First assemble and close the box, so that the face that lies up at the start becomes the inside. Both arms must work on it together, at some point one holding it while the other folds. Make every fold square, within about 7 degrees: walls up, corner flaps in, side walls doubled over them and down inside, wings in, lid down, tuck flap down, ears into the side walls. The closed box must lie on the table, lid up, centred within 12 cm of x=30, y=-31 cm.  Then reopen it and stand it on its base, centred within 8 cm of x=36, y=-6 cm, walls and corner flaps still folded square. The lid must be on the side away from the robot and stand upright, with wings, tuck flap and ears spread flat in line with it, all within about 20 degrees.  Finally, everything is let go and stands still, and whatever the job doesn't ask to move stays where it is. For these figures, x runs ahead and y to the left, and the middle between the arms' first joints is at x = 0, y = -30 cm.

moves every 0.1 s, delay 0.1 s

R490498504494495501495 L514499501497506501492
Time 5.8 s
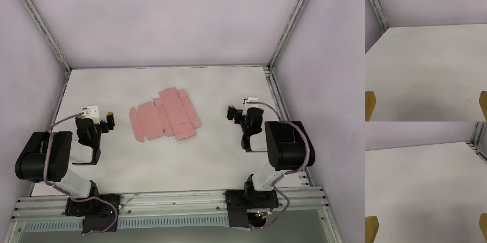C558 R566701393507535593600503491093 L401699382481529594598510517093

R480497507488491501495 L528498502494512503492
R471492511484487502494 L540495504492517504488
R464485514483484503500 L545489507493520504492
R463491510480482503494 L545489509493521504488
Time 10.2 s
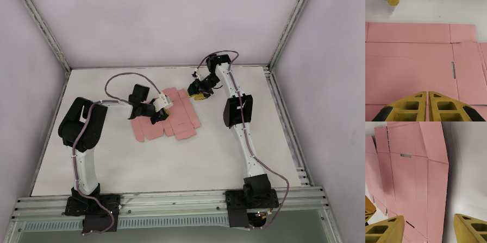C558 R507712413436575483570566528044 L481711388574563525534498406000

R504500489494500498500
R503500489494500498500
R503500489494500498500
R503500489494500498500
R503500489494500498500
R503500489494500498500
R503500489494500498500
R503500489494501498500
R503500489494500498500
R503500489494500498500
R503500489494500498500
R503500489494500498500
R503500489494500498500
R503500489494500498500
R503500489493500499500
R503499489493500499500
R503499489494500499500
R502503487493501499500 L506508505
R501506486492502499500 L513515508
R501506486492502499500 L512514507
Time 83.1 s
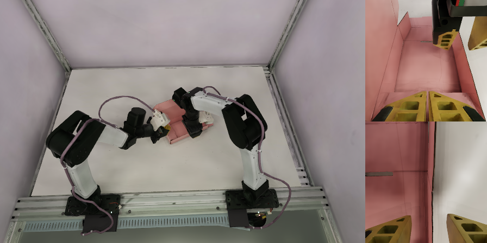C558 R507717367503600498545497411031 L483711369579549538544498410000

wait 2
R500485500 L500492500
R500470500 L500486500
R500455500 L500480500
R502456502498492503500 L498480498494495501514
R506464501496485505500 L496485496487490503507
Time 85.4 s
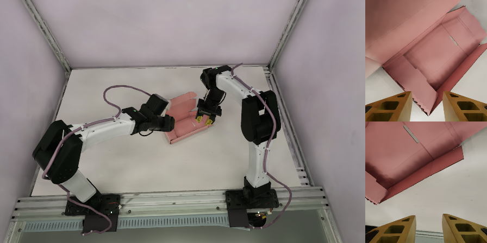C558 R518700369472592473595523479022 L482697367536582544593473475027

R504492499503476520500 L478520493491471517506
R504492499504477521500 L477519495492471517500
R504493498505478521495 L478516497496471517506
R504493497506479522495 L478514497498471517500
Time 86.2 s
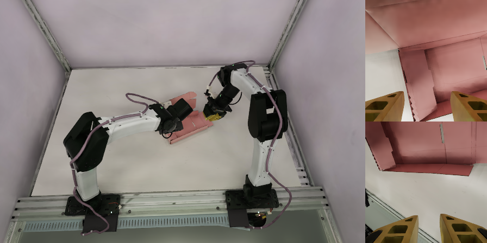C558 R523696371452583471581555522017 L484703368497587549596489525041

R501494494507486518500 L474508497506480516500
R501493493508487518495 L473505496503487514500
R502493493509487518495 L473503496501492513500
R501493494508490516500 L475501496500495512500
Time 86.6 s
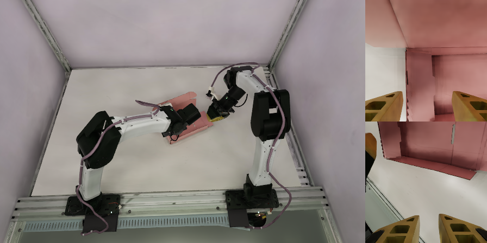C558 R525697370444577470568564537014 L483705369484584552591491541043

R499491497506493512500 L478502496499497511500
R497490497503496509500 L479503495498498511500
R496490498502498507500 L482504495497499510500
R496491498500499505500 L485504495497499508500
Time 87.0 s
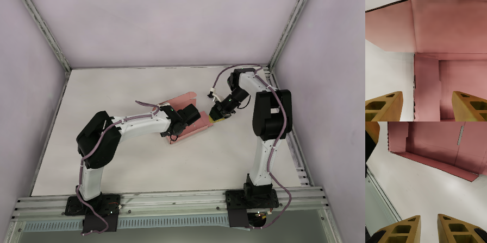C558 R526697369440574470559566545013 L480704369480582553590495543043

R497491498500500505500 L489502496498499506500
R498492498499500504500 L494501497499500503500
R499493498 L497500499
R499495498
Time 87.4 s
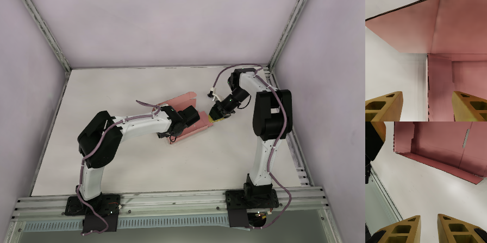C558 R526696369438572469556569546013 L477705368474582551590501544043

R499496500
R500498501
R500498501
R500498502
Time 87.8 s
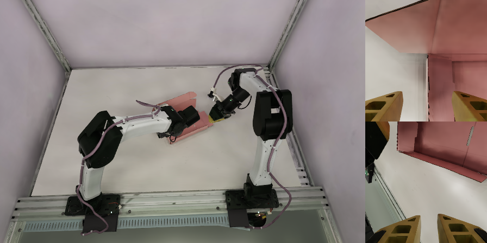C558 R525695368437571468556570545013 L477705368474582551590501544043

R500498502
R500498502
R500499502
R500499502
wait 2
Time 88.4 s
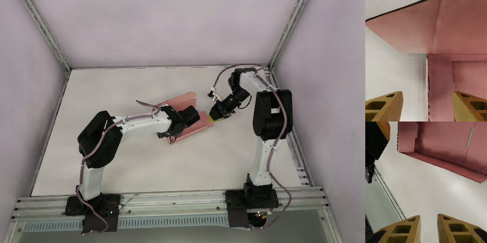C558 R525695369437571469556570545013 L477705368474582551590501544043

hold
hold
hold
hold
hold
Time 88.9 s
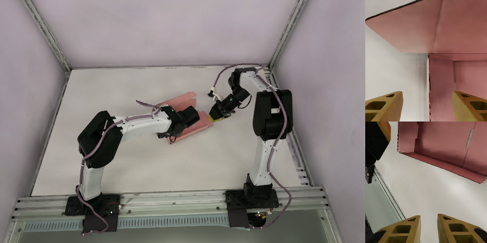C558 R525695369437571469556570545013 L477705367474582551590501544043

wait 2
R503500499505497505500 L503510500
R506500499510494510500 L504521500
R509500498515491514500 L503524500
R509503495517490517500 L503524501
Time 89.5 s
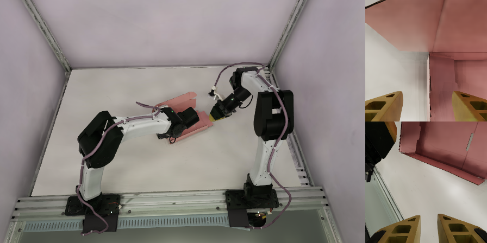C558 R527694369435570471551569551013 L477707367474582551590501544043

R507506494519489518500 L503524501
R506506495521489519500 L503525501
R505506497524489519495 L502525501
R505505498525490519495 L502525500
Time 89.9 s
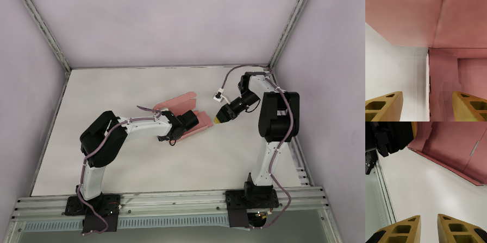C558 R530694367427563475536567565011 L477712368475582552590500544043

R505505498526491518500 L501519500
R505505498527492517500 L502514500
R505506497528493516500 L502510500499499501487
R505505497528494516500 L501510500499499501487
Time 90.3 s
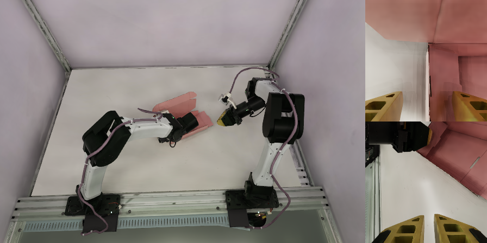C558 R533695366419555482520555581006 L477715368475582552590500544040

R505505498528495515500 L501510500499499501478
R505505498529495514500 L501509500499499501484
R505505498529496513500 L501507500499500501477
R505505497528497512500 L501503500499500500484
